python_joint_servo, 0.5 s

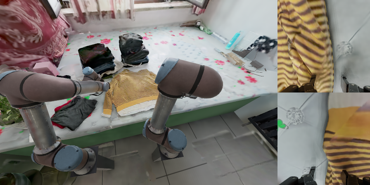R joints 55 -75 129 -156 -83 -28, 506 -452 23, 26 -3 -96, 9 100 0, 51. L joints 71 -61 108 -152 -100 -6, 633 175 21, 19 -26 -95, 27 94 -21, 50. Camera -110 -63 844, 61 -9 -79, -15 -99 0
right.servo_j([0.965, -1.317, 2.243, -2.722, -1.443, -0.487])
right.gripper.move(0.051)
left.servo_j([1.238, -1.069, 1.880, -2.649, -1.753, -0.097])
left.gripper.move(0.050)

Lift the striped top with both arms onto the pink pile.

right.servo_j([0.965, -1.307, 2.244, -2.730, -1.443, -0.488])
right.gripper.move(0.050)
left.servo_j([1.238, -1.062, 1.882, -2.656, -1.753, -0.099])
left.gripper.move(0.051)
